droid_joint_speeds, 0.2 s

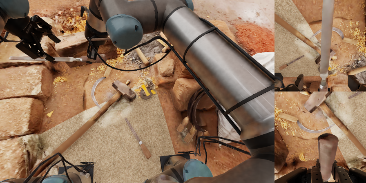R joints 107 -85 90 -103 -68 -70, 472 135 411, 1 39 -92, -100 3 0, 25. L joints 89 -91 90 -87 -118 94, 478 250 449, -3 -47 -88, 100 -7 0, 87. Camera 87 4 844, 45 -11 -89, -10 -99 7

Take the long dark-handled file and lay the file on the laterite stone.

[0.02, 0.03, -0.22, 0.18, 0.06, 0.01, 1.00, 0.00, 0.00, 0.00, 0.00, 0.00, 0.00, 0.00]
